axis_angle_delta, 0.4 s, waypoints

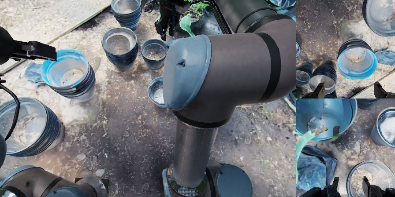R 632 -156 184, -23 -1 -97, -58 81 13, 45. L 376 246 442, 44 -6 -90, 16 99 1, 87. Camera 79 -12 789, 38 -3 -92, -12 -99 -2

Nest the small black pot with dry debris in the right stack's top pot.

right position: 0.6 0.0 0.2; rotation: 0.32 -0.95 0.05 0.9; gripper: 4.5
